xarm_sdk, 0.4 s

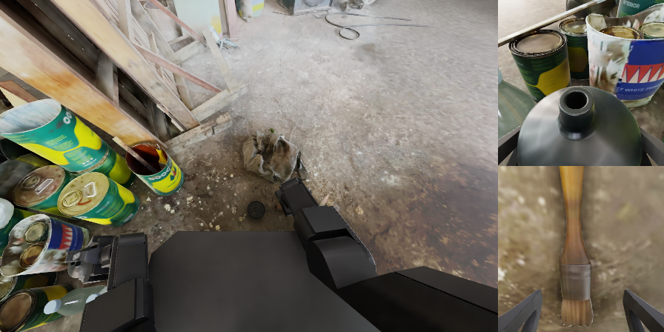R 449 -139 22, -1 0 -100, -94 -35 1, 69. L 221 549 156, -22 91 -34, 97 23 0, 82. Base. Camera 217 26 785, 50 0 -86, 0 -100 0
right.set_servo_cartesian([449.3, -138.9, 21.5, 179.7, 0.1, -69.5])
right.set_gripper_position(587)
left.set_servo_cartesian([220.5, 548.7, 155.9, -179.9, -70.1, 103.4])
left.set_gripper_position(701)
base.move(0.0, 0.0, 0.0)

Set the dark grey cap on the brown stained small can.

right.set_servo_cartesian([449.5, -141.9, 21.3, 179.6, -0.1, -69.4])
right.set_gripper_position(598)
left.set_servo_cartesian([220.6, 548.7, 156.0, -179.8, -70.1, 103.4])
left.set_gripper_position(350)
